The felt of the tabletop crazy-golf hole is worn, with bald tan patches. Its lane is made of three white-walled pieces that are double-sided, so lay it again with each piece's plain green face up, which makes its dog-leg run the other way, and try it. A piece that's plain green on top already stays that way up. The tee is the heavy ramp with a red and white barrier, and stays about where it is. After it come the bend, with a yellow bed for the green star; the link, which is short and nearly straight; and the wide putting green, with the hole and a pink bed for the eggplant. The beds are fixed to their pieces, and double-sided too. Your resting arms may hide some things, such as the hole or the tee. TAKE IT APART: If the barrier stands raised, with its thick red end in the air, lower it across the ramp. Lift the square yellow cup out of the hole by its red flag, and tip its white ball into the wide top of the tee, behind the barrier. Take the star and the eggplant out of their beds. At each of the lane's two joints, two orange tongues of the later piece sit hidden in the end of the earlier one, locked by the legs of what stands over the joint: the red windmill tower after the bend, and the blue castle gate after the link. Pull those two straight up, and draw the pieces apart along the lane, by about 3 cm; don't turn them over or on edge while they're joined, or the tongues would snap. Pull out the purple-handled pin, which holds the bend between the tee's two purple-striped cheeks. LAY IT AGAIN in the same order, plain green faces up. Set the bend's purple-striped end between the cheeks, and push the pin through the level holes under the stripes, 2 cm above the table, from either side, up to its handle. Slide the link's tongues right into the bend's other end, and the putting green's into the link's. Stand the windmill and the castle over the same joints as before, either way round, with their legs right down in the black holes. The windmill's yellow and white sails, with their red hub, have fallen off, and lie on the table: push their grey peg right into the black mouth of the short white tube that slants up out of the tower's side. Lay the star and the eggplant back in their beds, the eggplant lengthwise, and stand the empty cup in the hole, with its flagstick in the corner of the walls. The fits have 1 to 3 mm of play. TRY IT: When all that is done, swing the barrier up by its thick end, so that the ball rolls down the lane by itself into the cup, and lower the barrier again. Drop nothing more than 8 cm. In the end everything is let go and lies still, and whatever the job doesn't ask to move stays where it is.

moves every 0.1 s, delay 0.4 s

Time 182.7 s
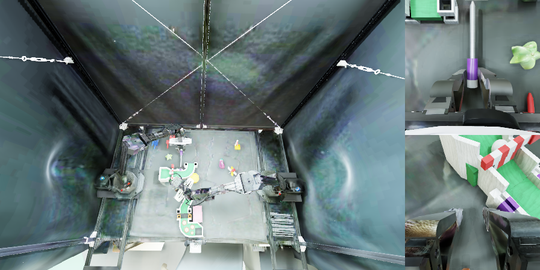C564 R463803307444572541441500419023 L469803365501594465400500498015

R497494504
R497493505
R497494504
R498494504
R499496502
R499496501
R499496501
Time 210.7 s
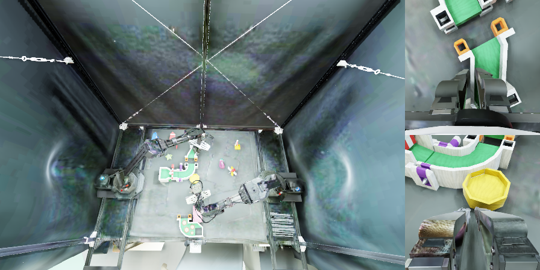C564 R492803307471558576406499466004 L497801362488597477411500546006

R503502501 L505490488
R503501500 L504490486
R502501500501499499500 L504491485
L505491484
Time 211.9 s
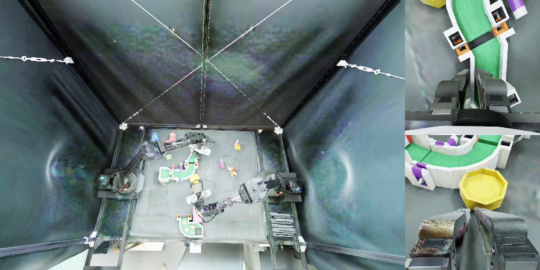C564 R492803308473558577406500466004 L497801354488597479412499547006

L504492491
L504491493
L504492493
L504492493
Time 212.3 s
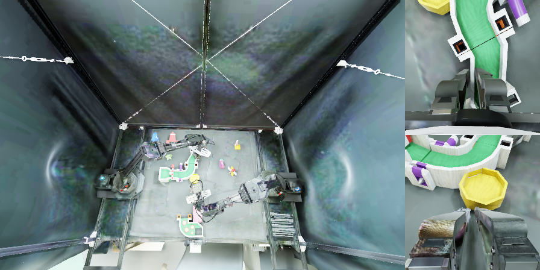C564 R492803308473558577406500466004 L497801351488597479412499548006

L504492493
L504492493
L503493494
L503493495
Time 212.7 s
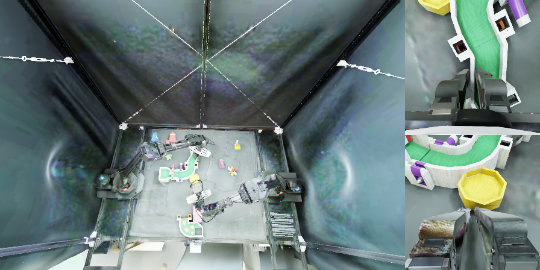C564 R493804308473558577406501466004 L497801351488597479412499548006

L502495495
L502496496
L503496496
L502497496
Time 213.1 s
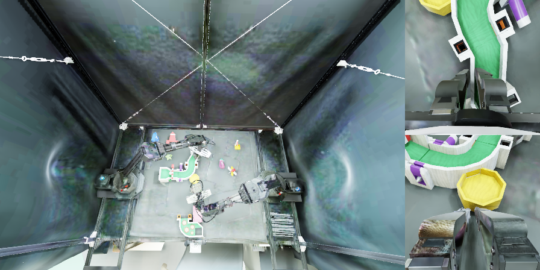C564 R493804308473558577406501466004 L498800351489597480412500548006

L502497496
L502497496
L502497496
L502497496
L502497496
L503497496
L502497496
L502497496
L502497496
L502498495
L502498495
L503497496
R502496493499500500529 L502499497500500500523
R505491487499500500529 L501501497500501501523
R510483490497495500518 L501502497500501500517
R514476492494490500500 L500502502
R517470498491485501500 L498502506
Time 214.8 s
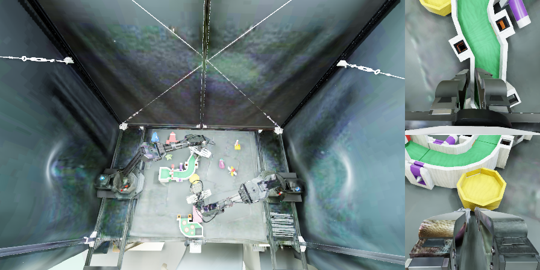C564 R493804308473558577406501466010 L498800350489597480412500548008

R520468504490482502500 L498501506
R523468506491480503500 L498501506
R523470509492480503500 L498501506
R524472508494480503500 L498501506
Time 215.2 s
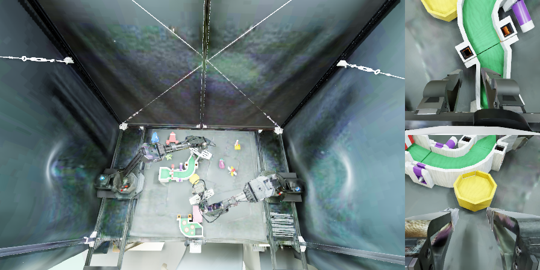C564 R497798306469561572408500460033 L499800348489597480413500549027

R524473507495480504500 L498501506
R524472506497480505500 L498501506
R523473506498479506500 L498501506
R523475506500479506500 L498501506
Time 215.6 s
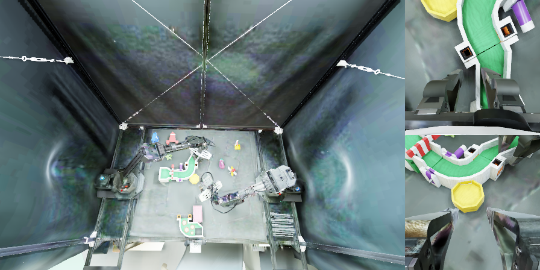C564 R505786307451567556421492440033 L499800348489597480413500549027

R523477506500479506500 L499501504
R523478506501480507500 L499500504
R522478506502481508500 L499501504
R521480504503483509500 L499492507
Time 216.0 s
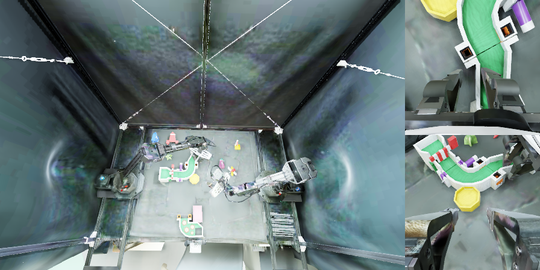C564 R514774310434564539439485422033 L499800348489597480413500549027

R520482503504483509500 L500484508
R518483503506484510500 L503475498501503500500
R517484503506486512500 L505471488501506499500
R513487502505488511500 L505477473501510499500
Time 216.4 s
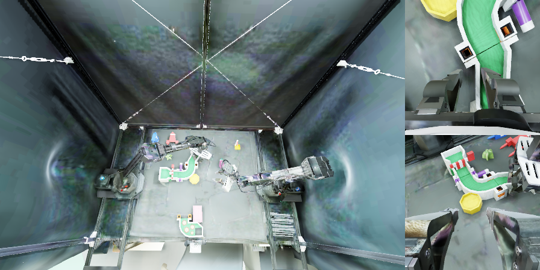C564 R522763312420554524462483409033 L498800348488597480413500549027

R511491501505490509500 L505485461501513499500
R509493500505491508500 L504491453501514499500
R504499499503495504500 L500496466500510500500
R503499500503495504500 L500497469500510499500
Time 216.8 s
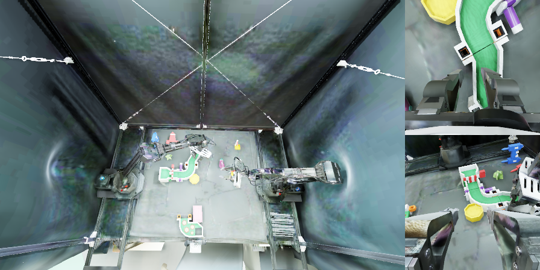C564 R530754314409539512481488403033 L498793348487597480414499551027

R504498498503494504500 L499498466500510500500
R507495500505494506500 L499498460500512500500
R504498500503495504500 L500498465500511500500
R499503499 L500499465501511500500
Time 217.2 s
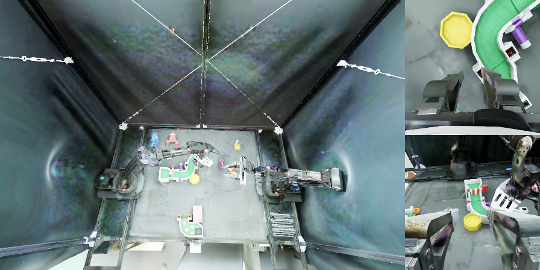C564 R534749315404528507491496400033 L499790335485597483422499562027

R497506500 L500499464501511499500
R496508499498499498500 L500499459501513499500
R496508500497500498500 L500499466500511500500
R495508500497500497500 L499499466500511500500
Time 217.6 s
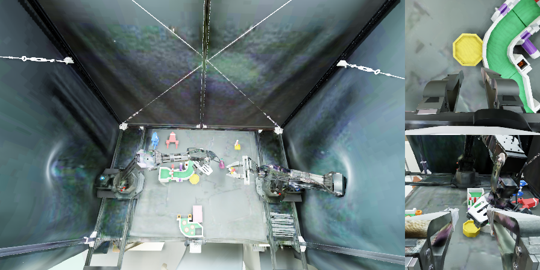C564 R537745315402520503497503400033 L499790324484597484429499571027

R495508500497500497500 L499499464500511500500
R495507500497500498500 L500499458500513499500
R495506499497499498500 L500499466500511499500
R495507498496499498500 L500499465500511500500
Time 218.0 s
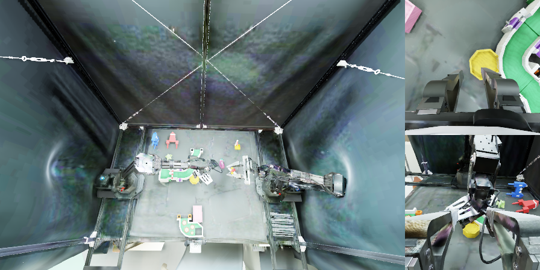C564 R537745315402520503498504400033 L499790312482598487439500579027

R495507499496499498500 L500500464500511500500
R495507498496499498500 L501500459501512499500
R495507499497500497500 L501502466501510500500
R495508499497500497500 L501503464500511500500
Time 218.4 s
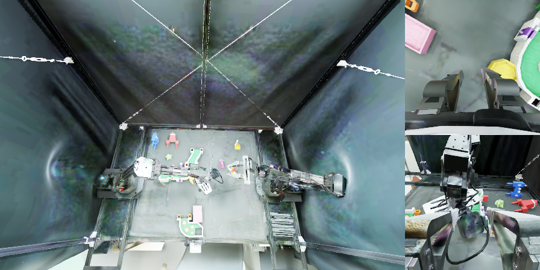C564 R537745315402520504497504400033 L498789300481598489449500586027

R495507499497499498500 L501505463500512501500
R495506497496499498500 L501505458500513500500
R495507498496499498500 L500505465500510501500
R495508499497499497500 L500505465501510500500
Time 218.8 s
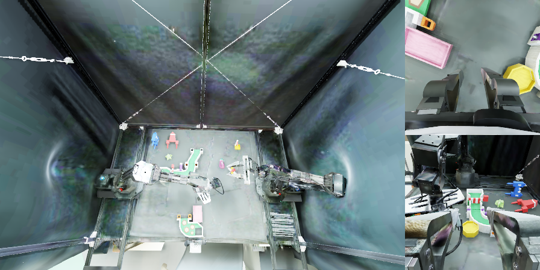C564 R537745315402520504497504400033 L498788288481598491459500591027

R495507498497499498500 L500506464501511501500
R495507499497499498500 L500506458500513500500
R495507499496499498500 L499506466500511500500
R495508499496499497500 L499507467500510500500
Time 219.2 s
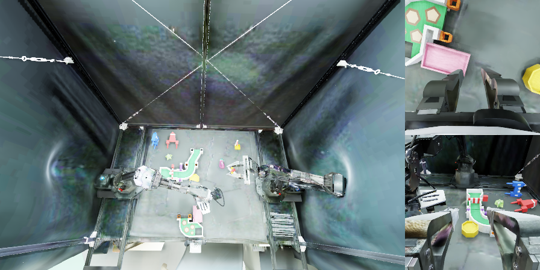C564 R537745315402520504497504400033 L498788277481598494470500595027

R495508500497500497500 L500507470501509501500
R495507500497500497500 L500507470501509501500
R495507500497500498500 L498507470501509500500
R495506499497499498500 L498506476500508500500
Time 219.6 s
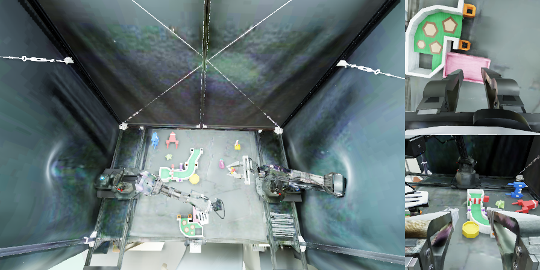C564 R537745314402519503498504400033 L498788265481598496482501598027

R495506499497499498500 L499508482500506500500
R495507499496499498500 L499511486500504500500
R495507499496499498500 L499511489501503501500
R495507499496500498500 L499511488501504500500
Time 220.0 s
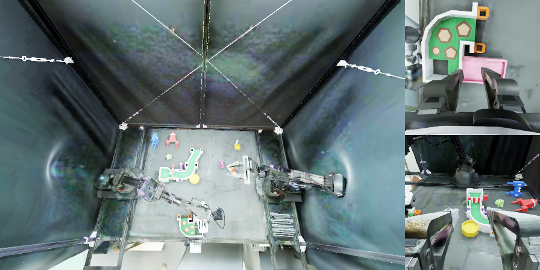C564 R537745315402520504497504400033 L498789257481598498491500600027

R495507500497500497500 L498511488500504500500
R495508500497500497500 L498510489500503500500
R495508500497499497500 L498510489500503500500
R495506498497499498500 L498510492
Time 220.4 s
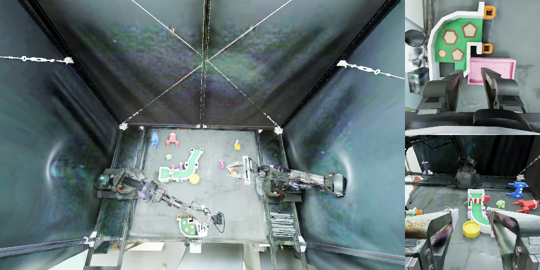C564 R537745314402519503498504400033 L497791253481598499494500600027

R495506499497499498500 L498508494
R495506500496500498500 L498507495
R495507500497499498500 L499507496
R495506499497499498500 L498507496
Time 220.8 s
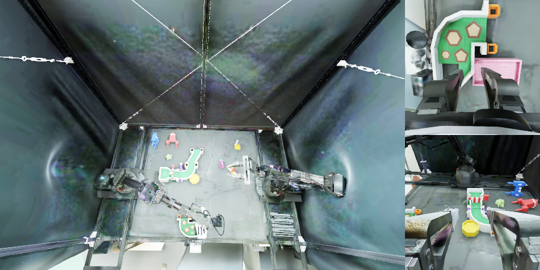C564 R537745315402520503497504400033 L497792251482598499496500600027

R495506500497500498500 L498507496
R495507500497500498500 L498507496
R495507500497500498500 L498507496
R495508499496499497500 L498507496
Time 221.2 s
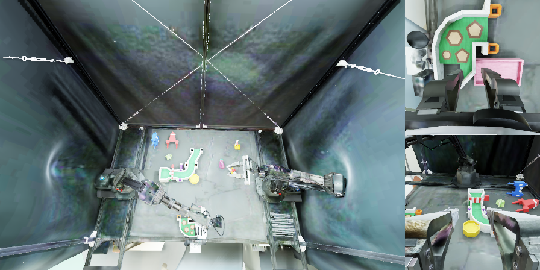C564 R537745314402520503498504400033 L497792251482598499496501600027

R495508499496499497500 L498507496
R495507499497499498500 L498507496
R495507499497500498500 L498507496
R495507500497500498500 L498507496
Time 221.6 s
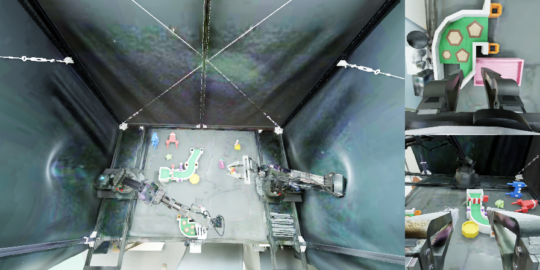C564 R537745315402520504497504400033 L497792251482598499496501600027

R495508499497500497500 L498505497
R495508498497499497500 L499502497
R495507498497499498500
R495507498496499498500
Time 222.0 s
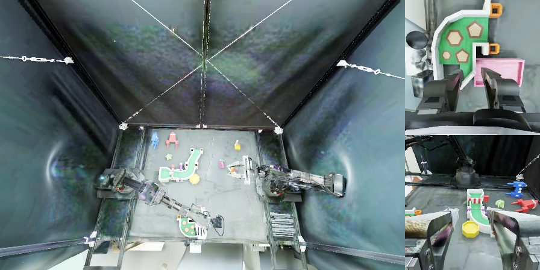C564 R537745315402520504497504400033 L497793250481598499497500600027

R495507498496499498500
R495507498497499497500
R495507499497499498500
R495507498497499498500
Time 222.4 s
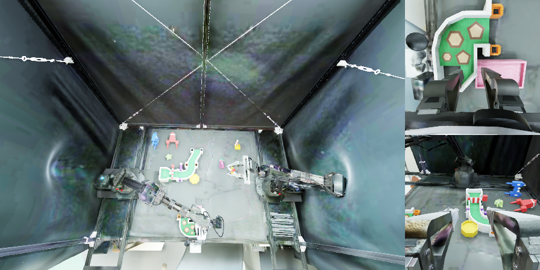C564 R537745315402520504496504400033 L497794250481598499497500600027

R495507499496499498500
R495507499496499497500
R495508499497499497500
R495508500497500498500
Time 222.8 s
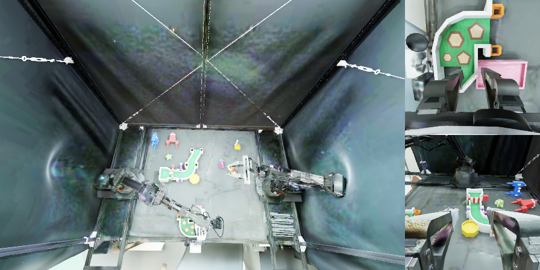C564 R537745315402520504497504400033 L497794250481598499498500600027

R495506500497500498500
R495507500496500497500
R495508500497500497500
R495506499497499498500
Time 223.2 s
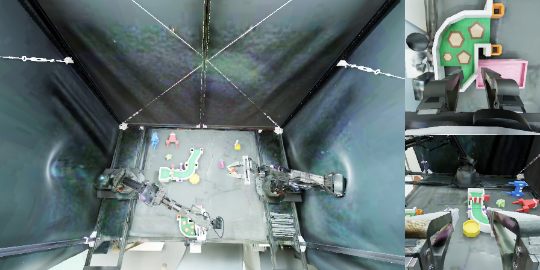C564 R537745314402520503498504400033 L497794250481598499498500600027

R495506499497499498500
R495506499497499498500
R495506499496500498500
R495505499496499498500
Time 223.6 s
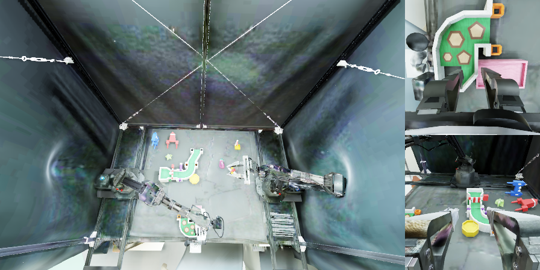C564 R537745315402520504497504400033 L497794250481598499498500600027

R495507500496500498500
R495507499497499498500
R495506499497499498500
R495507500497500497500
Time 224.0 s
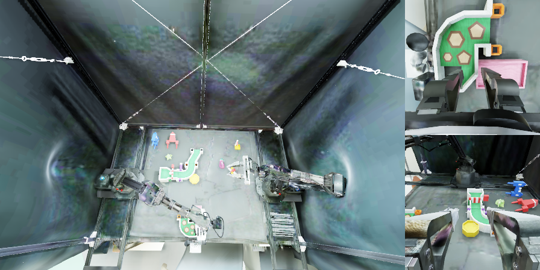C564 R537745315402520503497504400033 L497794249481598499498500600027

R495507500497500497500
R495507500497500498500
R495506499497499498500
R495506499496499498500
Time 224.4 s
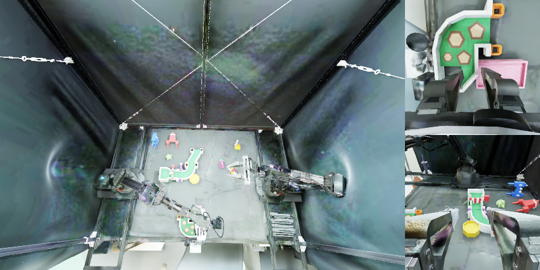C564 R537745314402520503498504400033 L497794249481598499498500600027

R495506498497499498500
R495506499496499498500
R495506500496500498500
R495506500497500498500 L500501503500499501505
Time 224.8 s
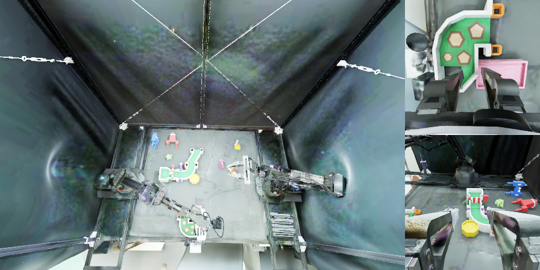C564 R537745315402520504497504400033 L497794249481598499498500600027

R495506500497500498500 L500504504500499501505
R495507500497499498500 L499506506
R495507500497499498500 L499509507500498502500
R495507499497499498500 L498508507
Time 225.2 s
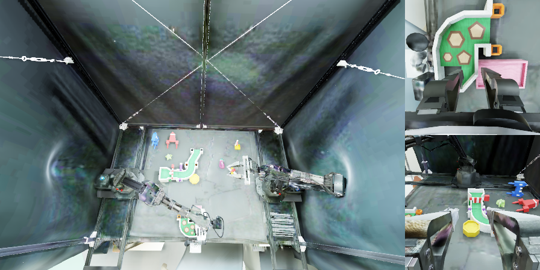C564 R537745315402520503498504400033 L497794249481598500498500600028

R495508500497500497500 L498508507
R495508500497500497500 L498511506
R495508500497500497500 L498511506
R495507499497499498500 L497512505
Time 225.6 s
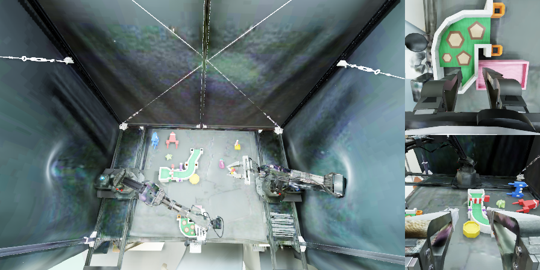C564 R537745314402519503498503400033 L496795250481598499498500600032

R494507499497499498500 L497512504
R495507498496499498500 L498511504
R495508499496499497500 L497511503
R495507499497499497500 L497509504
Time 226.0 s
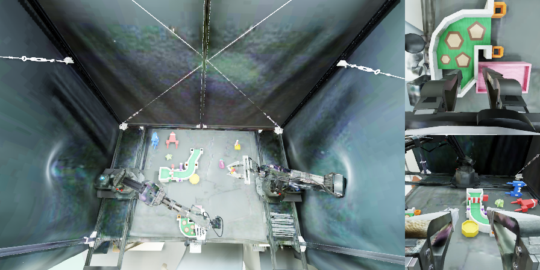C564 R537745315402520504497504400033 L496798250480598499498500600032

R495507499497500498500 L497506504
R495506500496500498500 L498505504
R495507500496500498500 L498504505
R494507498497499498500 L498503504
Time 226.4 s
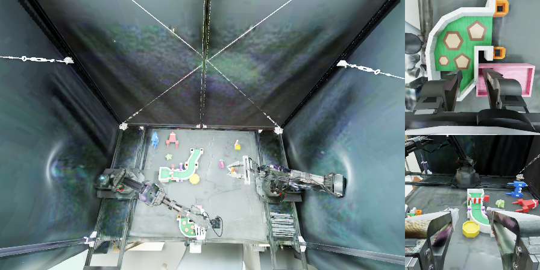C564 R537745315402520503498504400033 L496800250481598499497500600032

R495507499497499498500 L498503504
R495508498496499497500 L498503504
R495508498496499497500 L498503504
R495508499497499497500 L499503504
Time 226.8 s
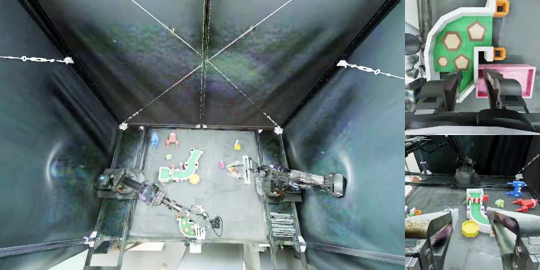C564 R537745315402520504497504400033 L496801250480598499497500600032

R495507499497499498500 L499503504
R495507499497500498500 L499502503
R495507499496500498500 L498503503
R495508499496500497500 L498503504
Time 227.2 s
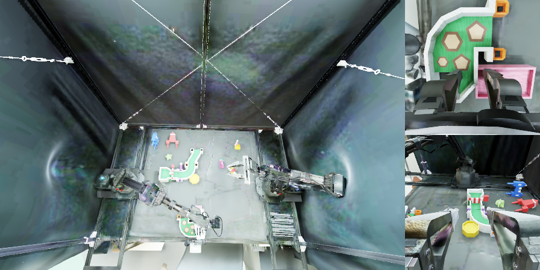C564 R537745315402520503497504400033 L495801250480598499497500600032

R495508498497499497500 L498503504
R495507498497498498500 L499502503
R495507498497498498500 L498503504
R495507498496499498500 L498503504
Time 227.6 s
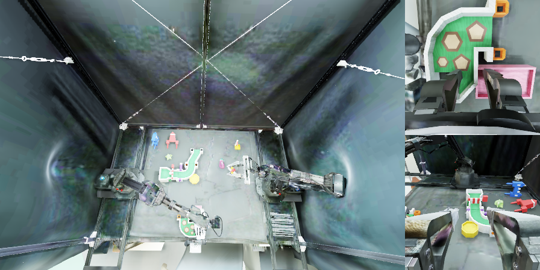C564 R537745315402520504496504400033 L495801250480598499497500600032

R495508500496500497500 L498503504
R495508500496500497500 L499502503
R495508500497500497500 L499503504
R495508500497500497500 L499502503
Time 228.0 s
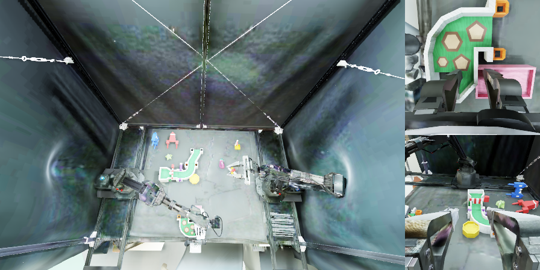C564 R537745314402519503498504400033 L495801250480598499497500600032

R495507499497499498500 L499502504
R495506498496499498500 L499502503
R495507498496499498500 L499502503
R494506499497499498500 L500501503
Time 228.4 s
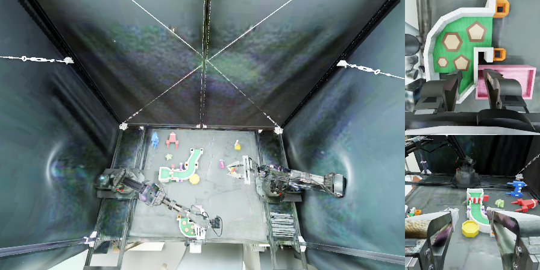C564 R537745315402520504497504400033 L495801250480598499497500600032

R495507499497499498500 L499502504
R495507499497500498500 L499501502500500500469
R495507499497500498500 L500500501500500500469
R495508499496499497500 L500499501500500500482
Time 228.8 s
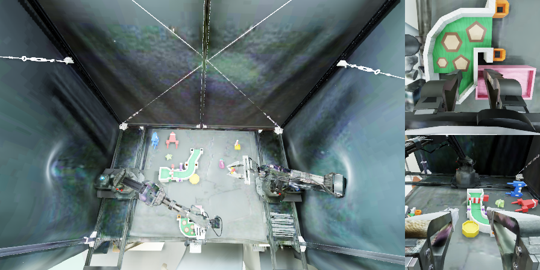C564 R537745315402520503497504400033 L495801250480598499497500600032

R495508498496499497500 L498499496499500500495
R495508498497499497500 L498499497500500500495
R495506499497499498500 L499499497500500500495
R495506499497499498500 L499491497
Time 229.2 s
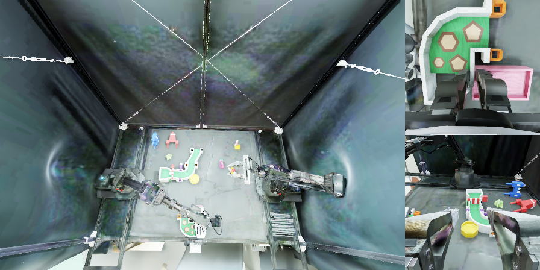C564 R537745315402520504497504400033 L496801252480598500497499600007

R495506499497499498500 L499483496
R495506499497499498500 L501473499499500498495
R495506499496500498500 L502466503499499496495
R495507500497500498500 L504465511497497490495
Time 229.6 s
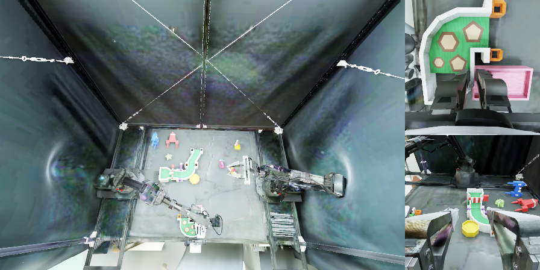C564 R537745315402520503497504400033 L496801252480598500497499600007

R494507500497500498500 L505467520496496484495
R495507499497499497500 L505473528496495480495
R495508499496499497500 L506475533496495479495
R495507499497499497500 L505476535496495478495
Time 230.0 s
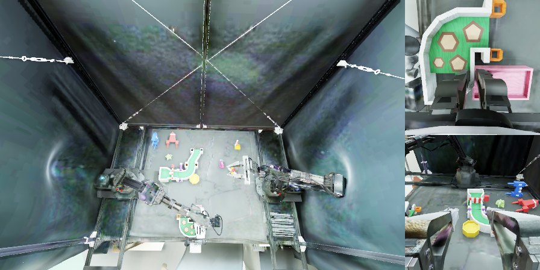C564 R537745315402520503497504400033 L495796252480598500497499600007

R494506499497499498500 L504477535497496478495
R494505499497500498500 L504477535498497477495
R494506500496500498500 L503478535498497477495
R494506500496500498500 L503478536498498477495
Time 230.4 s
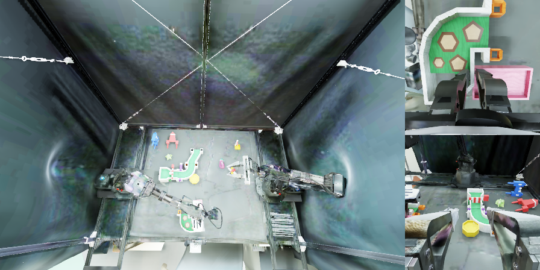C564 R537745315402520503497504400033 L496788259502600495493505600006

R494506498497498498500 L504478536499498477495
R495506498497499498500 L504479537500498477495
R495506499497499498500 L503479536500499478495
R485506498497499498500 L504479535500500477495
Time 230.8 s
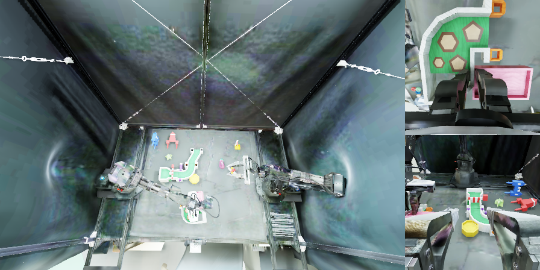C564 R537745315402520504496503400033 L497781270528596492492510599006

R476505497496497499500 L503479536501500477495
R470505496495497499500 L503481536501500478495
R468502497495498500500 L503480535502501478495
R468504497496500500500 L502481535502500478495
